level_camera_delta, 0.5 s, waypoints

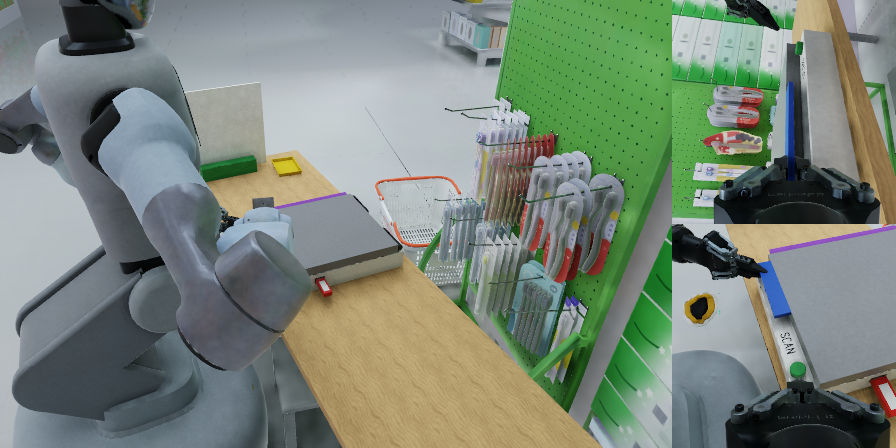R -146 688 874, -9 76 64, 99 1 14, 0. L -235 716 1092, 96 9 -28, -11 99 -5, 9. Camera 1229, 0 54 84, 100 0 0

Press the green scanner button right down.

R495525535 L500503501500500501499
